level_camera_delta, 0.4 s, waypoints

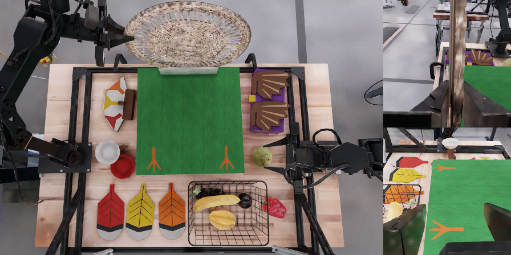R 216 616 1, -88 48 0, -1 -3 100, 51. L -170 577 337, 95 31 1, 2 -2 -100, 8. Camera 920, 1 99 13, 100 -1 0

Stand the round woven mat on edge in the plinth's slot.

R500500500500500500499 L500509501499500500492
